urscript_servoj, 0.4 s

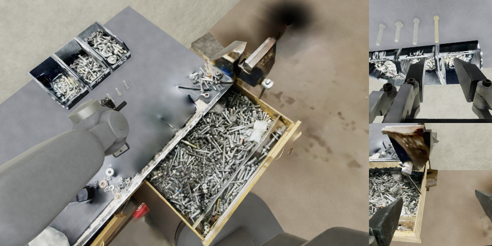R joints -125 40 110 93 41 -23 -74, 303 -570 227, 72 40 -57, 49 -87 -1, 88. L joints 115 69 -56 -101 18 7 32, 637 208 126, 65 9 -75, -14 99 0, 35. Camera 271 92 713, 29 -16 -94, -48 -88 0
servoj([-2.1858, 0.7047, 1.9245, 1.6301, 0.7176, -0.3931, -1.2922]) # right
rq_move(0) # right
servoj([2.0070, 1.1973, -0.9855, -1.7611, 0.3221, 0.1209, 0.5562]) # left
rq_move(154) # left

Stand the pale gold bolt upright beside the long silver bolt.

servoj([1.9959, 1.1917, -0.9883, -1.7704, 0.3263, 0.1183, 0.5617]) # left
rq_move(150) # left
